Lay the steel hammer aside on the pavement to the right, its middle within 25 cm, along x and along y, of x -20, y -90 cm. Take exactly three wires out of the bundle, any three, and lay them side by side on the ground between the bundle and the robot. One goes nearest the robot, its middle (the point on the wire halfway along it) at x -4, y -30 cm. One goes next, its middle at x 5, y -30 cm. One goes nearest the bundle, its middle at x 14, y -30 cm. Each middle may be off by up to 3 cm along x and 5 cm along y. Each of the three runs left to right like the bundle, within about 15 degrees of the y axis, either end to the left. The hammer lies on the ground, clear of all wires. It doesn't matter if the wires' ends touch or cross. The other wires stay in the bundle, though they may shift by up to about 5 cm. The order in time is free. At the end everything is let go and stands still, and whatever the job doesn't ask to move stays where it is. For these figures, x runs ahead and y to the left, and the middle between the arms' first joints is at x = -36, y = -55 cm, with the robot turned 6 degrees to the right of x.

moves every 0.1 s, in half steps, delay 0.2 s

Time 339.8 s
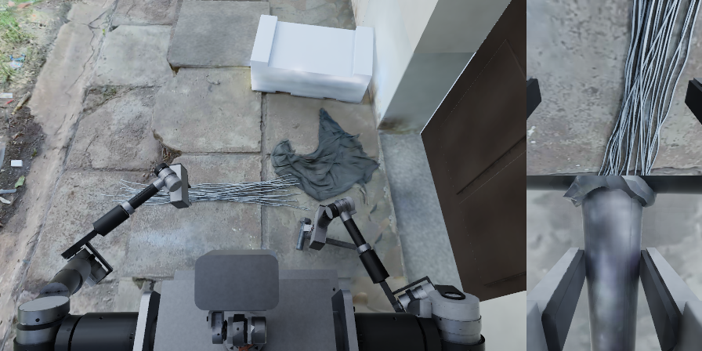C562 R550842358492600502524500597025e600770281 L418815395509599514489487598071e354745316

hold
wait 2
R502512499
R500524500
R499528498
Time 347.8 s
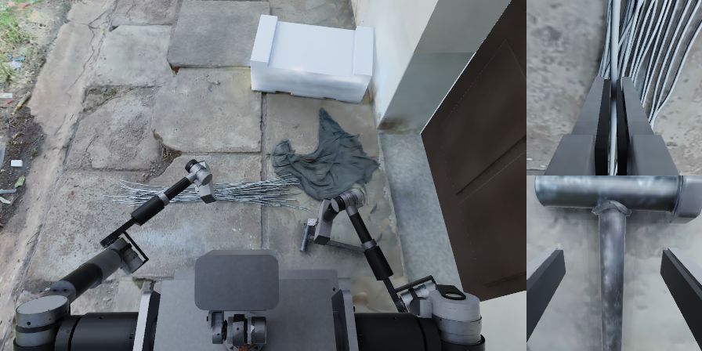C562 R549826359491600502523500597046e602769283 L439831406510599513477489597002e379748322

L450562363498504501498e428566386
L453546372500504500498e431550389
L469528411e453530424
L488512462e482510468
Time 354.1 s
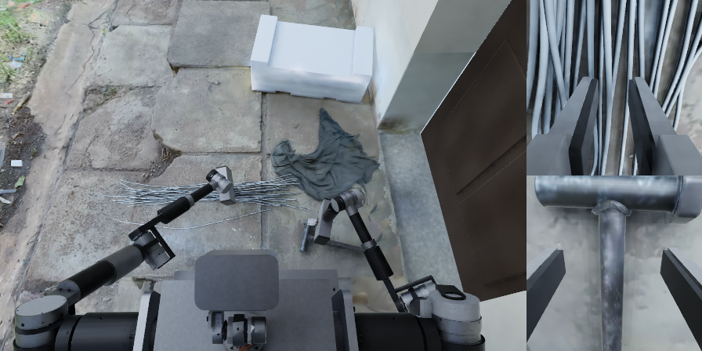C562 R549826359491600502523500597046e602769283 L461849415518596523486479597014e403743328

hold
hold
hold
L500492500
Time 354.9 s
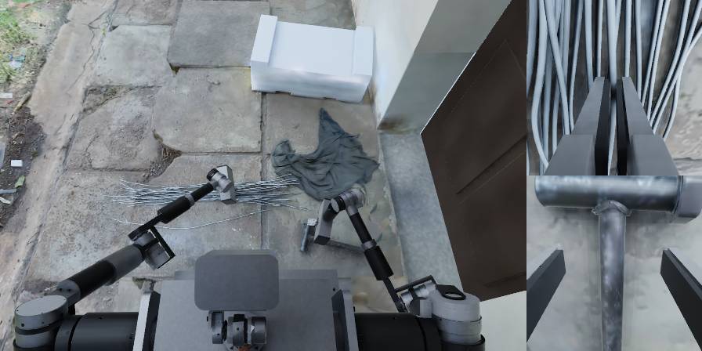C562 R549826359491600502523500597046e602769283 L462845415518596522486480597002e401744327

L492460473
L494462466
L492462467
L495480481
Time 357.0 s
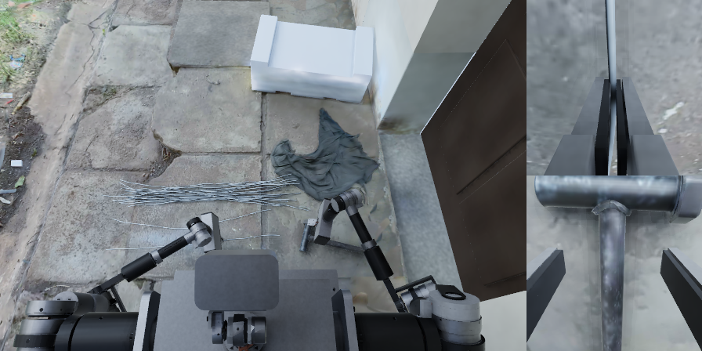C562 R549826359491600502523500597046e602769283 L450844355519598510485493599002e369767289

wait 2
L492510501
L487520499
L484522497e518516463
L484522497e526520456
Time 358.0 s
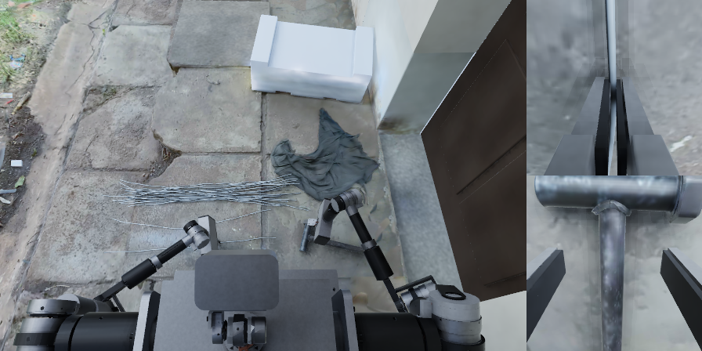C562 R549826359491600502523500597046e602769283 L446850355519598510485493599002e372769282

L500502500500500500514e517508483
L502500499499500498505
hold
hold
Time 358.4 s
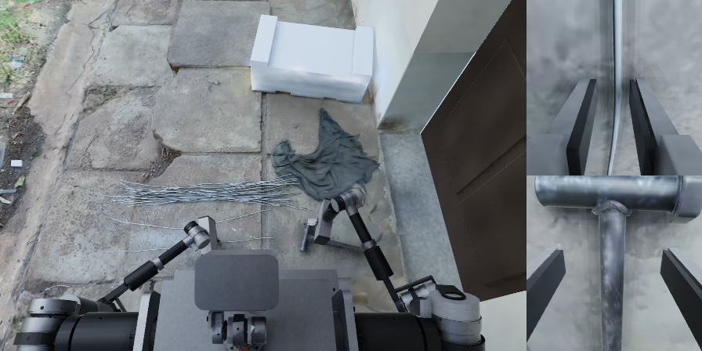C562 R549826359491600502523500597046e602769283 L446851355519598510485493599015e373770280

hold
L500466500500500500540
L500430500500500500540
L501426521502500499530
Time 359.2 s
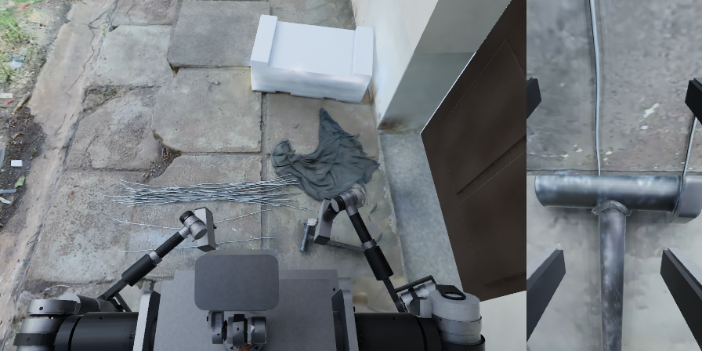C562 R549826359491600502523500597046e602769283 L445834360518598509485493599071e374769284

L502490510
hold
hold
hold
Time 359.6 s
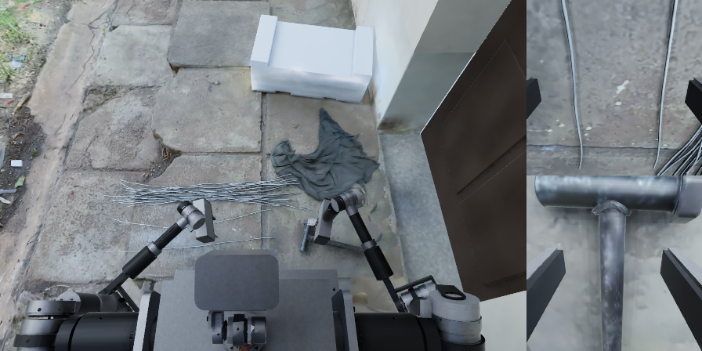C562 R549826359491600502523500597046e602769283 L445829364519598510485493599071e375768289

hold
L496502512501506502500e495494515
L483508547503522508500e483476557
L460508589504536516500e472450602
L432500621504542522500e466426628
L409488634505538524500e463412626
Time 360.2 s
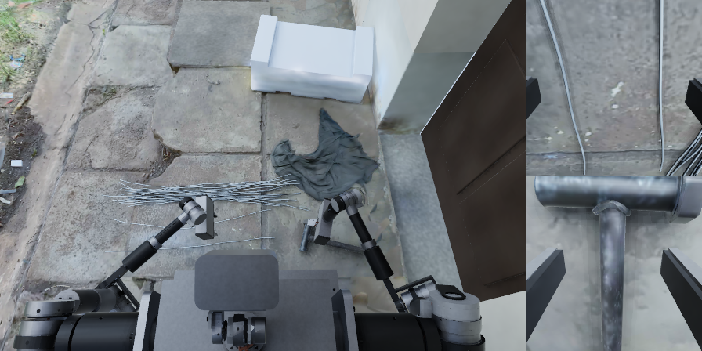C562 R549826359491600502523500597046e602769283 L443830370516598508497492600071e374764296

L406476620506526521500e467416602
L431480579503514514500e480444561
L472488534502504506500e492476524
L495496508
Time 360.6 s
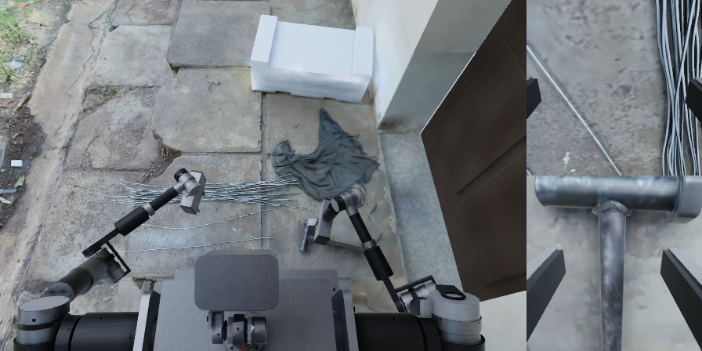C562 R549826359491600502523500597046e602769283 L425828396503600509524491597071e367749318

hold
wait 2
L501504508e506498504
L504518528e524496513
L505532547e542492523
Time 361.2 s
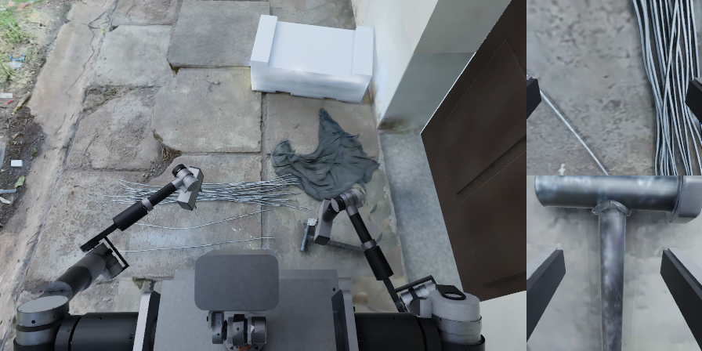C562 R549826359491600502523500597046e602769283 L423828397502600509524491597071e369746322

L511538553e555488529
L508540550e557486528
L510532539e551486524
L508520521e533490514
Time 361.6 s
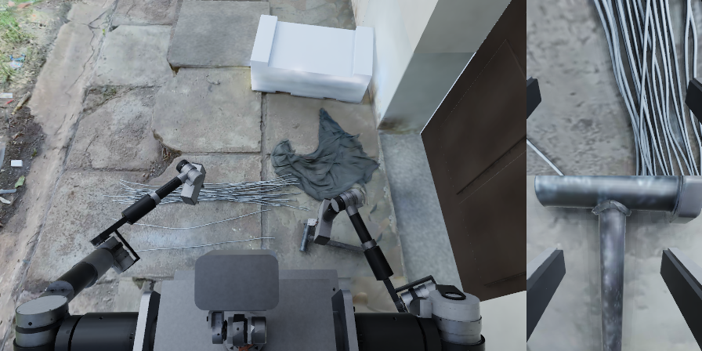C562 R549826359491600502523500597046e602769283 L424835406502600509524491597071e375744325

L503506508e513496506
hold
hold
hold
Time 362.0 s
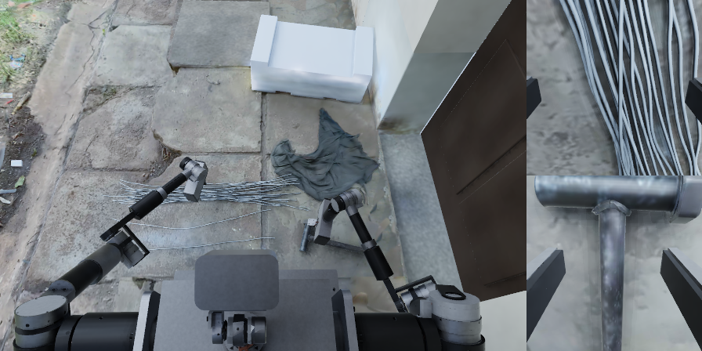C562 R549826359491600502523500597046e602769283 L426839410502600509524491597071e382743328

hold
L501512502500500500460
L502522506500500500460
L500524506500500500468
L498526507500500500481
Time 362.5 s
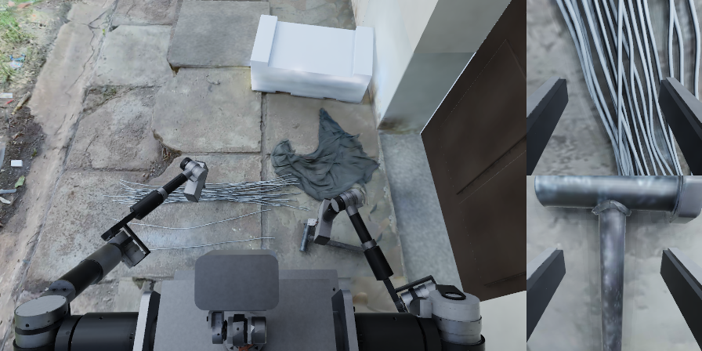C562 R549826359491600502523500597046e602769283 L426841411502600509524491597038e383742328

L500526506
L502524506
L501520504
L501520502
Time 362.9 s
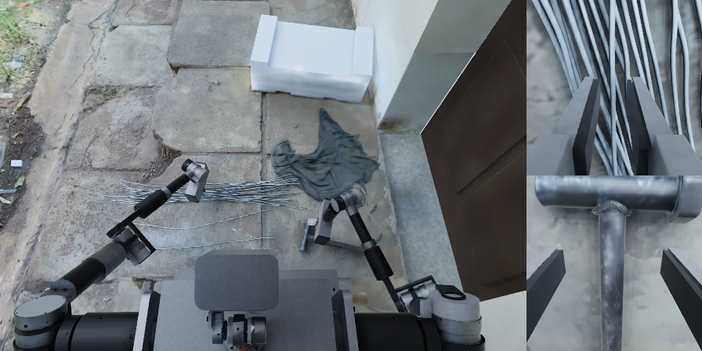C562 R549826359491600502523500597046e602769283 L425847413502600509524491597012e388741330

L501514502
L501508502
L500504500500500500487
L500500500500500500487
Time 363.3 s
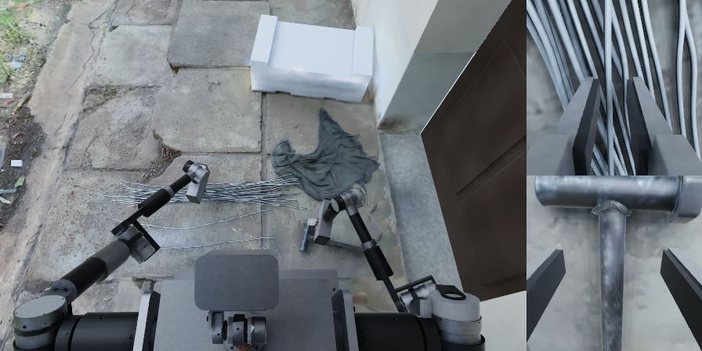C562 R549826359491600502523500597046e602769283 L425849413502600509524491597012e391740331

hold
hold
hold
L500492500
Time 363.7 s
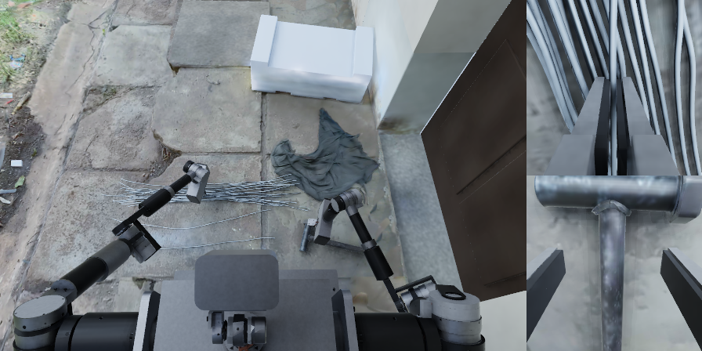C562 R549826359491600502523500597046e602769283 L426850414502600509524490597002e391740331

L500484500
L502464499
L498446501
L496444484
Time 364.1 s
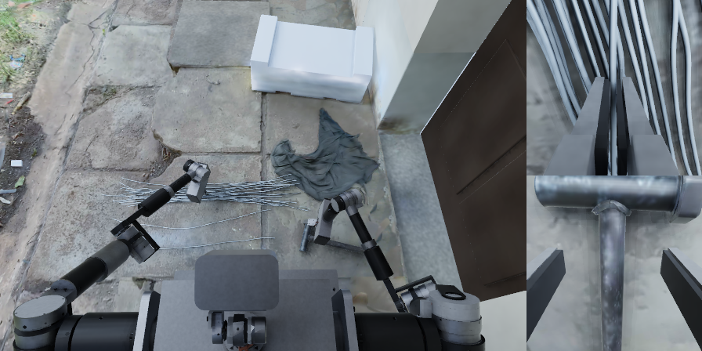C562 R549826359491600502523500597046e602769283 L427846413502600509524491597002e388741330

L495448463
L492452454
L492450456
L495474476
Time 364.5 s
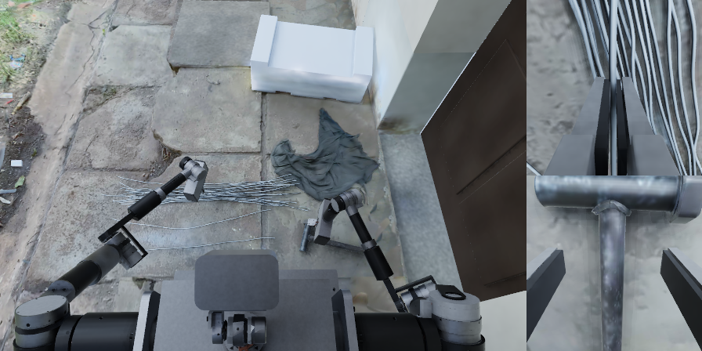C562 R549826359491600502523500597046e602769283 L426835408502600509524491597002e379743327

L498496494
hold
hold
hold
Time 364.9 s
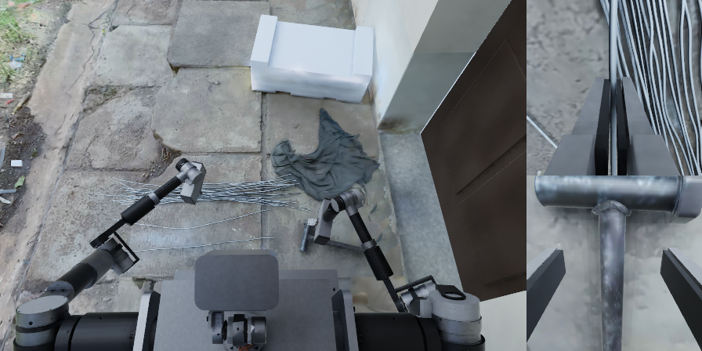C562 R549826359491600502523500597046e602769283 L425830404502600509525491596002e373746322

hold
L498506490498498501498e498504494
L494520460496496501498e485518476
L488538421496494500498e469536450
L483550385494492500498e456548427
L482552353490490502498e450552410
L480548335490490502498e446548399
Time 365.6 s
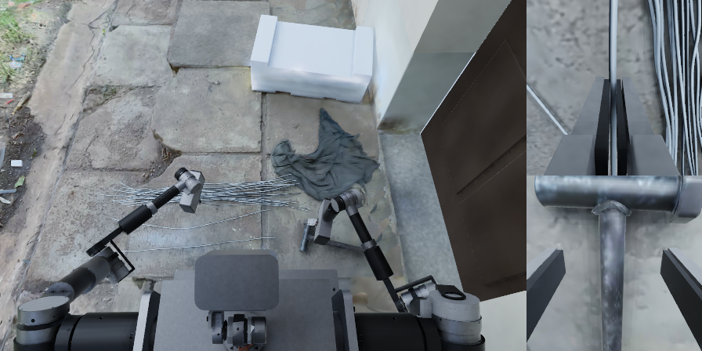C562 R549826359491600502523500597046e602769283 L424835392502600507520493598002e369751316

L483538325489490500498e442542389
L482526323489488500498e445532390
L484512335489490500498e449520397
L487504355489492500498e459512411
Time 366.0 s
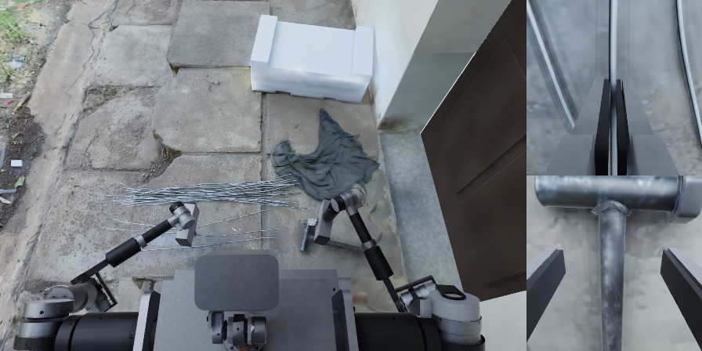C562 R549826359491600502523500597046e602769283 L420843357501600500512500599002e358760295

L490498393493492498498e467506433
L494498436496496500498e479502461
L497500474e493500486
L500500496
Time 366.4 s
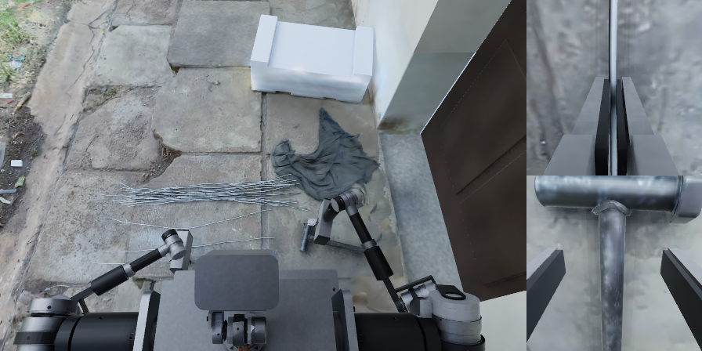C562 R549826359491600502523500597046e602769283 L418844331501600494505506600002e349763278

hold
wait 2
L510506498
L521512499
L525514497
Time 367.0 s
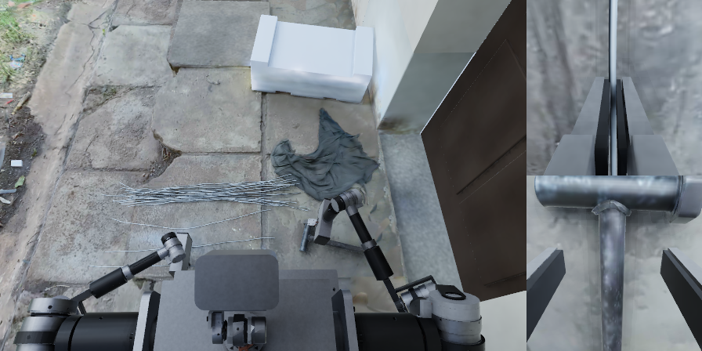C562 R549826359491600502523500597046e602769283 L417844329501600493505507600002e349763277

L525514497e539522479
L525516497e542522474
L528516494
L525514497
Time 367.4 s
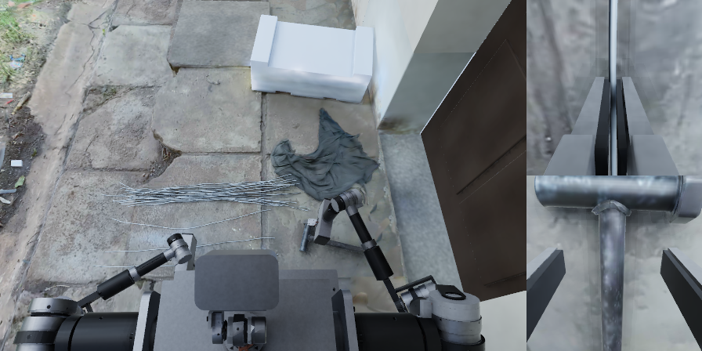C562 R549826359491600502523500597046e602769283 L422847329501600494505506600002e354766275

L515510499
L506510500e515508488
L500514500e513508484
L501508497499500498514
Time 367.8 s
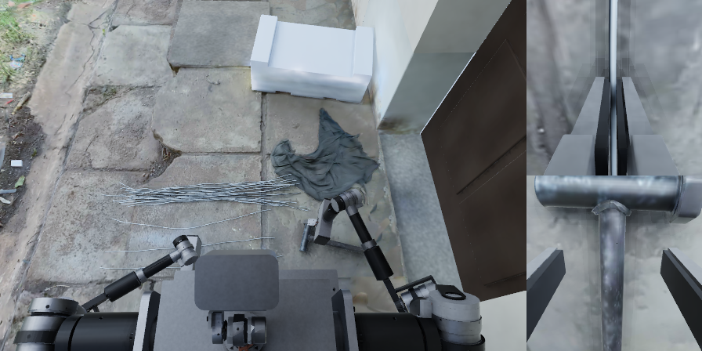C562 R549826359491600502523500597046e602769283 L426849329501600494506506600002e359768274

L499502498500498500513
L500500500500498500505
hold
hold
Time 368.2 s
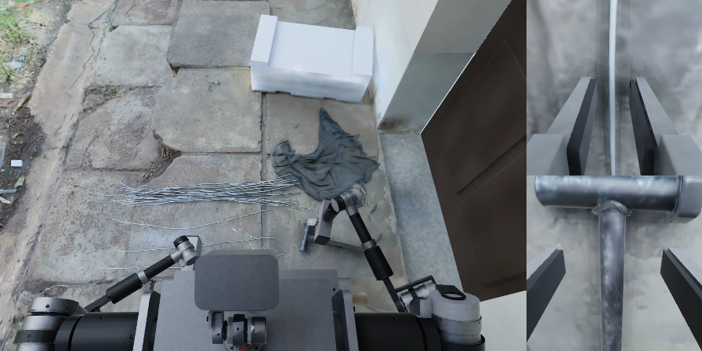C562 R549826359491600502523500597046e602769283 L426851328501600494505506600015e360768272

hold
L500466500500500500540
L500430500500500500540
L502428510500500500530
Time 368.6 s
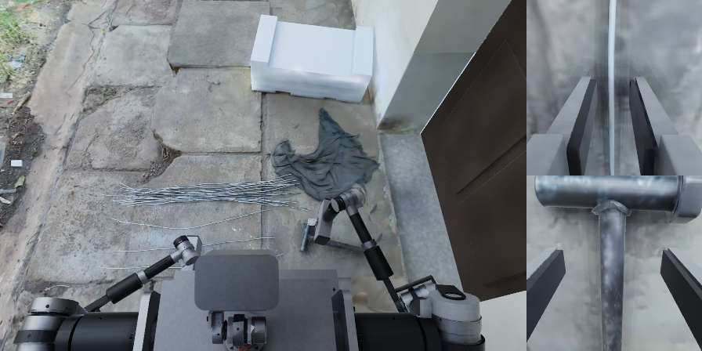C562 R549826359491600502523500597046e602769283 L426849328501600493505507600028e360768273

L500436517500500500516
L499438520
L498438518
L500464513e508502505
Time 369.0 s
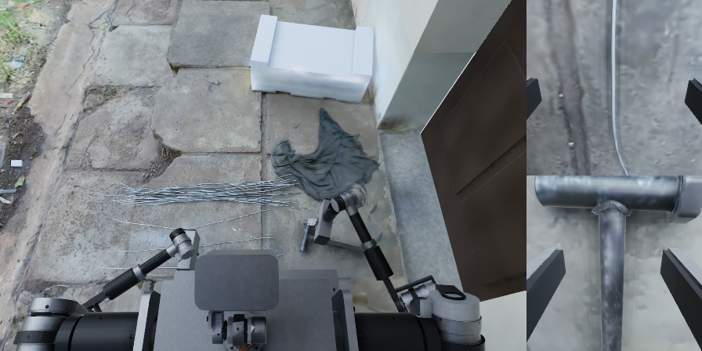C562 R549826359491600502523500597046e602769283 L426835330501600493505507600071e360768275

L502492506e508504497
hold
hold
hold
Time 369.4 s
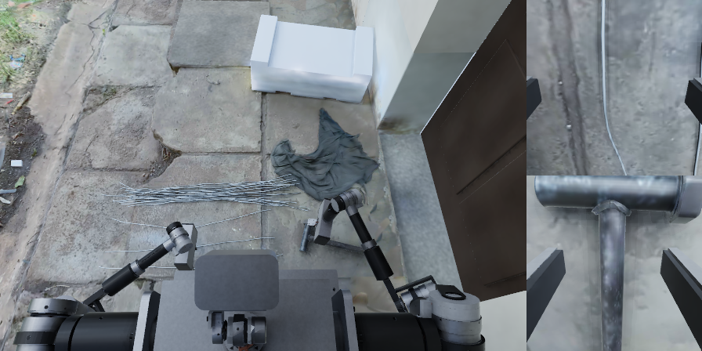C562 R549826359491600502523500597046e602769283 L426828332501600493505507600071e360767277

hold
hold
hold
hold
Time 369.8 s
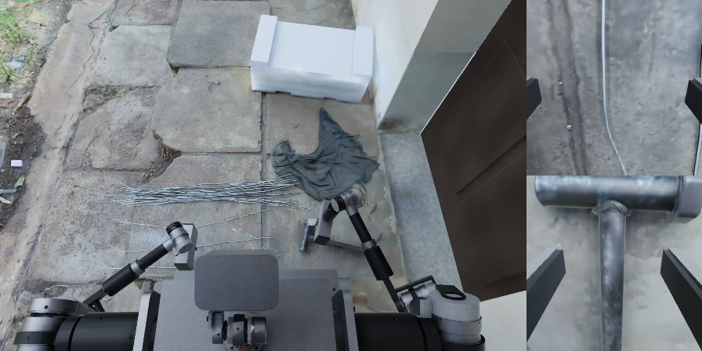C562 R549826359491600502523500597046e602769283 L425828332501600493505507600071e360767277

hold
hold
hold
hold
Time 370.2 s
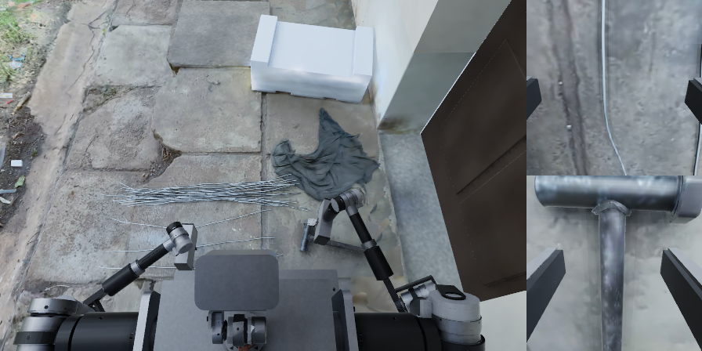C562 R549826359491600502523500597046e602769283 L425828332501600493505507600071e360767277

hold
hold
hold
hold
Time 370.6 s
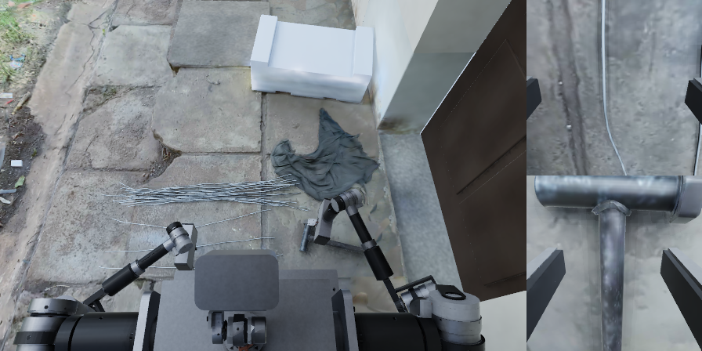C562 R549826359491600502523500597046e602769283 L425828332501600493505507600071e360767277

done
